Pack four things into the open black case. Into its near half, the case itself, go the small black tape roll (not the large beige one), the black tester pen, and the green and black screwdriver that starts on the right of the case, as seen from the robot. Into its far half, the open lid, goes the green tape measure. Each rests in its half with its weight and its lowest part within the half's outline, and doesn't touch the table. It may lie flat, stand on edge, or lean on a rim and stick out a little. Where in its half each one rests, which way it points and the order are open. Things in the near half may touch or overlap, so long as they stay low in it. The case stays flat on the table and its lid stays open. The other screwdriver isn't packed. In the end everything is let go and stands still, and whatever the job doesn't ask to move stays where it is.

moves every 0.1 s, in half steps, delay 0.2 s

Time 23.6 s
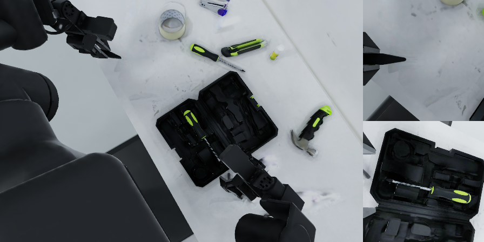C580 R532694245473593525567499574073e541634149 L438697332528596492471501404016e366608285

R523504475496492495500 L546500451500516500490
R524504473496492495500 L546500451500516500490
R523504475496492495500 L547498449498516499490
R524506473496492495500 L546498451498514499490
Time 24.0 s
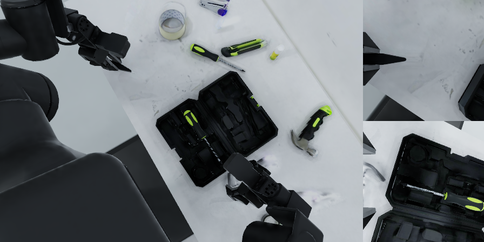C580 R536695240475595521563499578073e543631146 L447697322527596489461500408016e367608288

R524506473496492495500 L546500451498514499490
R524504470494494494500 L546500451498516499490
R524504473495494492500 L546498451500516500490
R522504473497492493500 L546498451501516498490
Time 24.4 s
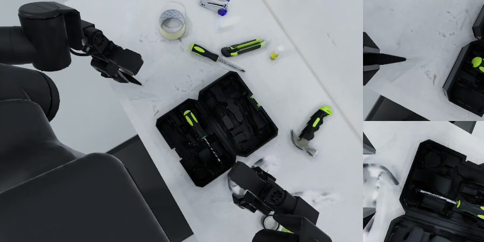C580 R541696234477596517558500582073e544627143 L456697313526596486452500412016e370610295

R522504473496492495500 L547498449499516497490
R524504473496492495500 L546500451498514499490
R524504473497492493500 L547498452498514499490
R524506473497494493500 L548498450498516499490
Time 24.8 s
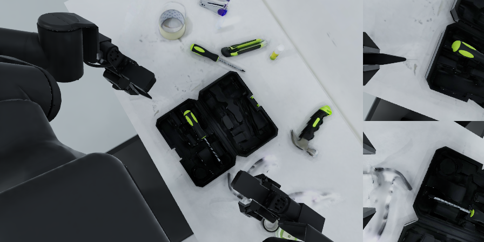C580 R544696229479597513553500585073e545624140 L464697303524596484443500418016e376613303

R523506475496494495500 L548498450500516500490
R524504473496492495500 L547498452501516498490
R524504473497492493500 L548496450499516497490
R526504471497494493500 L547498452498516499490
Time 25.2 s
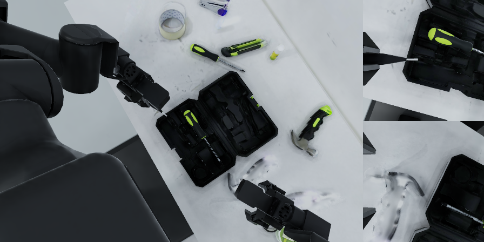C580 R549697224482598510548500588073e546621137 L473697294522596481435500424016e385619311

R524504473497494493500 L548498450498516499490
R524504473497492493500 L547498452500516500490
R522504473497492493500 L547500449498516499490
R524504473497494493500 L547502449498516499490
